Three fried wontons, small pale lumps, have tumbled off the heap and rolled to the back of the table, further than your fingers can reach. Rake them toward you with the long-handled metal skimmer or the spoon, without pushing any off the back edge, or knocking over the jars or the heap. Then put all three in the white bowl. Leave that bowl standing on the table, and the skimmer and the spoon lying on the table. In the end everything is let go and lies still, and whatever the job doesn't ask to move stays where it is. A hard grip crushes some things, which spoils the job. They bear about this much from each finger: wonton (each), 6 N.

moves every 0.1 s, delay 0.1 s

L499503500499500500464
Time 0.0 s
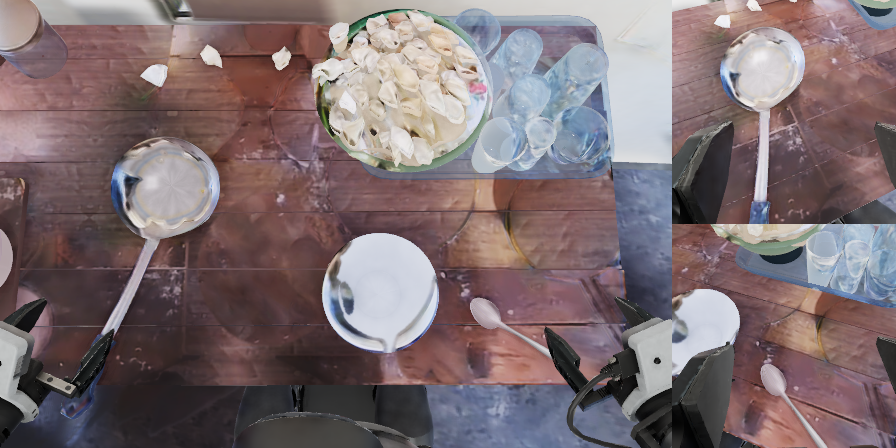C579 R564656256468558575593503537080e572650188 L427658256534556575592497461080e417656192

L498507500499500501464
L495520501498500501478
L492532501497500503500
L494529501497501503500e509504485
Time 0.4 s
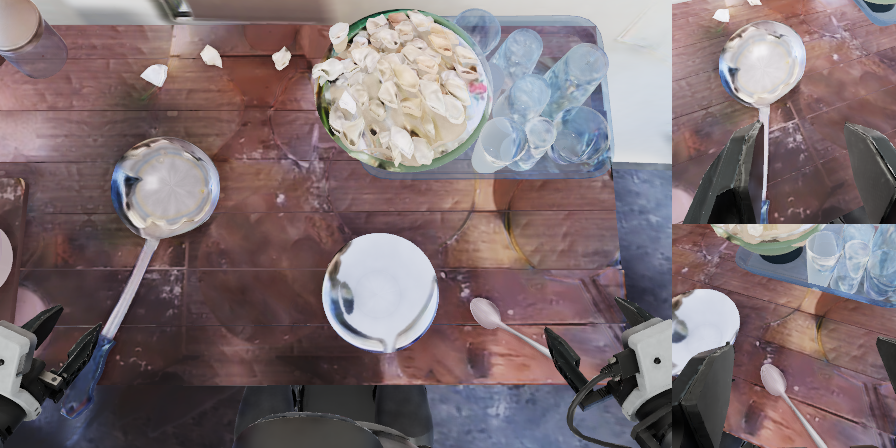C579 R564656256468558575593503537080e572650188 L426664256534558574592495462045e419658190

L494530502497502504500e508503487
L494533502498502503500
L492539502499501503500
L495526501499501503500
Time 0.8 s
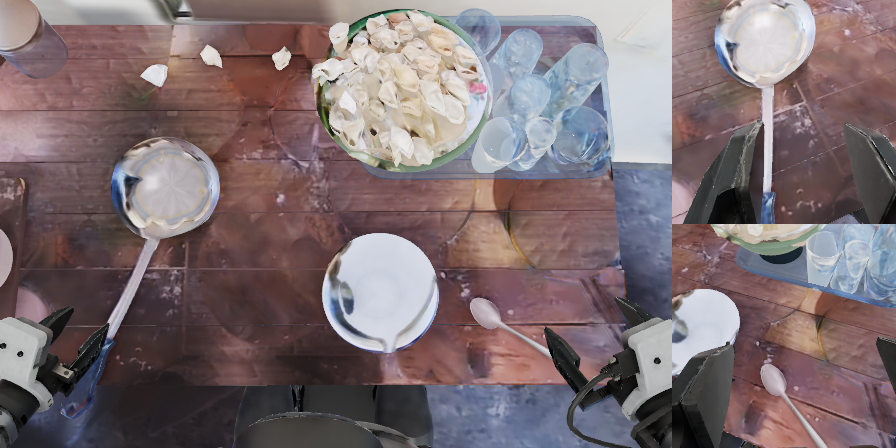C579 R564656256468558575593503537080e572650188 L424674256533561572592495462045e422660186

L495526502498501504500
L493531502498501504500
L491539501498501503500
L491540500498501503500
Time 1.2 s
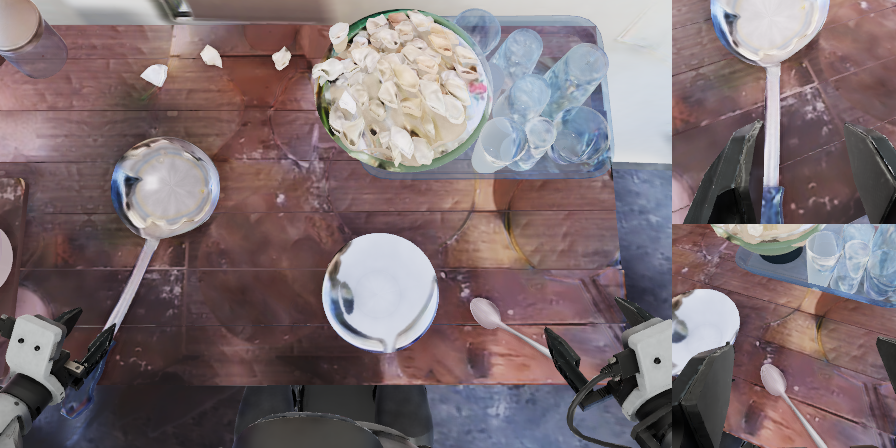C579 R564656256468558575593503537080e572650188 L421688257532564570592496462045e424664184

L492538500498501504500
L493533501499501504500
L495526501499501504500
L497521501499501503500
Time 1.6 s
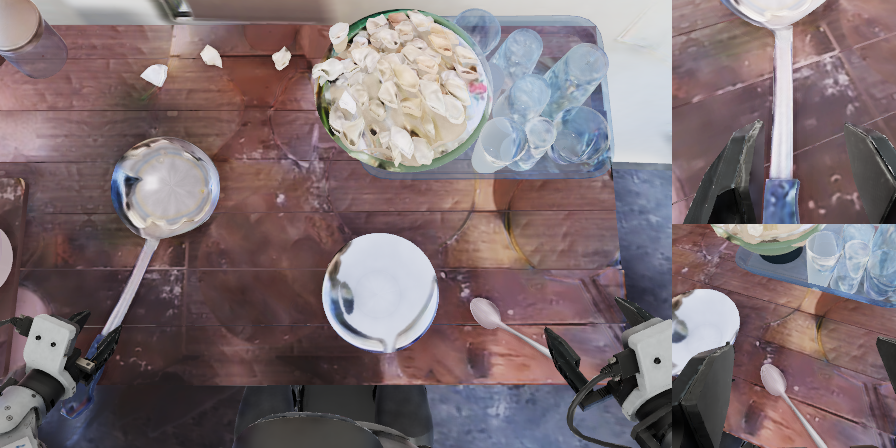C579 R564656256468558575593503537080e572650188 L418700256530567568593497462045e426668184

L498517500499501503500
L498513501
L499510501
L499507502
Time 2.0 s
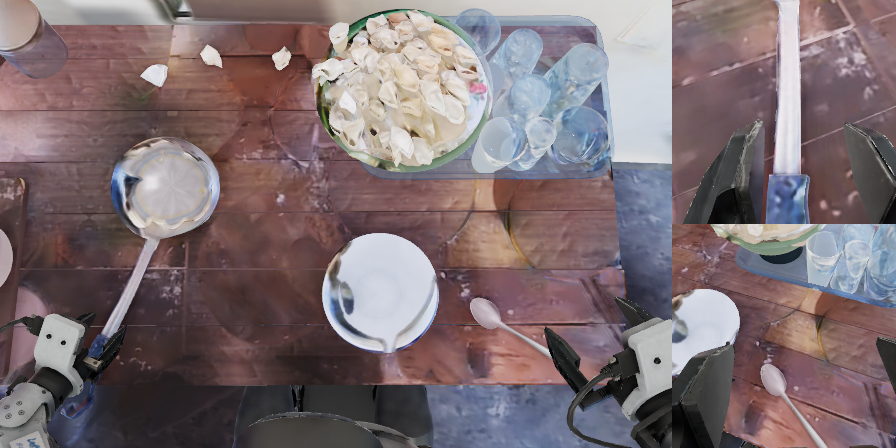C579 R564656256468558575593503537080e572650188 L417706256529568567593498462045e426669185

L500505501
L500504502501501502500
L500504502
L499504502
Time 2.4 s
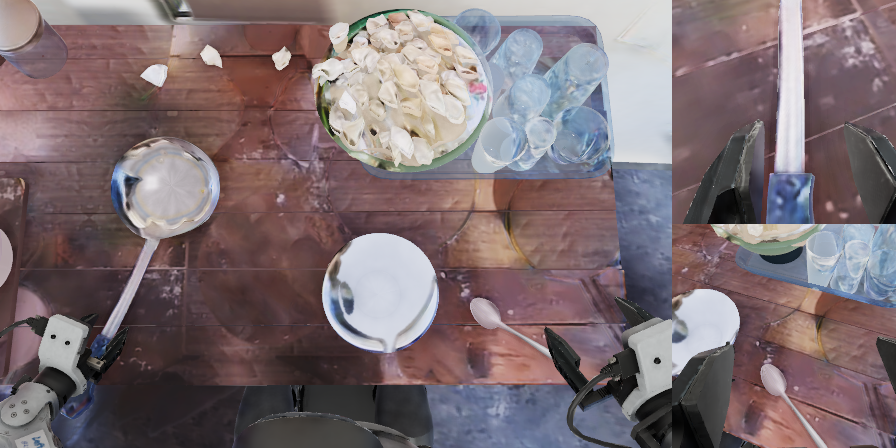C579 R564656256468558575593503537080e572650188 L417709256528569567593498462045e427670185

L499502502501501502500
L500499502
L501497502
L501496502
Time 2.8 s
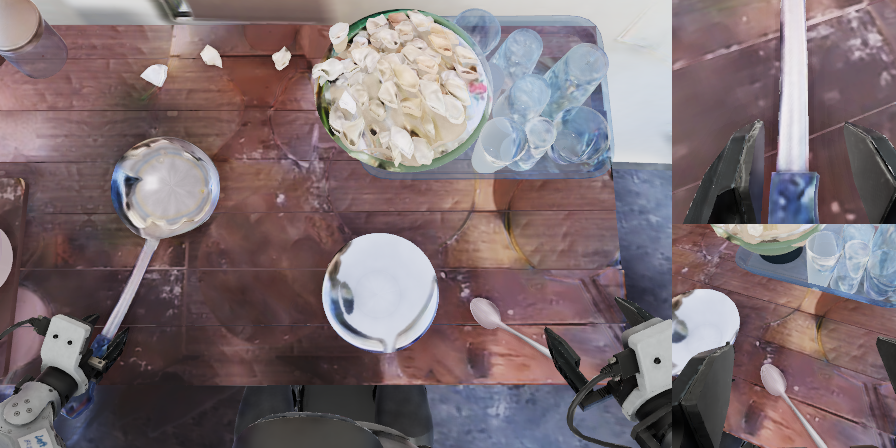C579 R564656256468558575593503537080e572650188 L417711256528569566593498463045e427671185

L501496502
L501496502
L501497502
L500498502
L500498501
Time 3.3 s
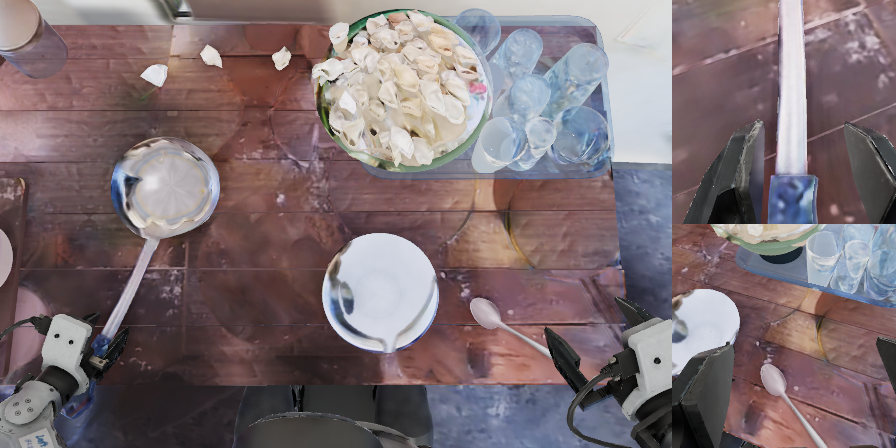C579 R564656256468558575593503537080e572650188 L417710256528569567592500462045e427671185

hold
hold
hold
hold
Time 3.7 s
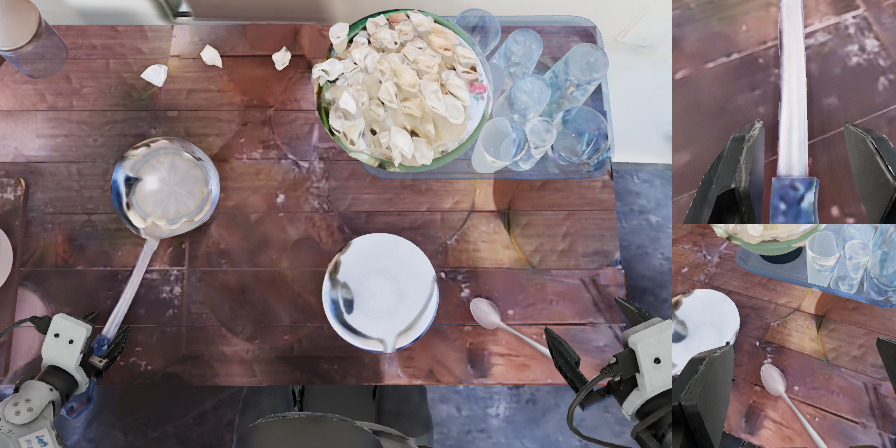C579 R564656256468558575593503537080e572650188 L417710256528569567592500461045e427671186

L499509501
L498517502
L498518501
L500515499
L501509499
